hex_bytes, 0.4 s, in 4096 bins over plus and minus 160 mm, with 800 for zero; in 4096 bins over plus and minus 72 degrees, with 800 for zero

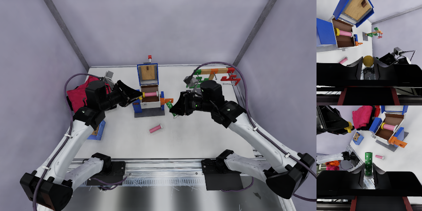R 61 593 333, -80 45 39, 60 56 57, 23. L -106 562 393, 64 32 70, 49 -87 -5, 34. Camera 860, -1 86 51, 100 2 0

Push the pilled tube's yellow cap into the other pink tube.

981C6365C6B3AB8A09FFF8A34444A69369168CDFFF
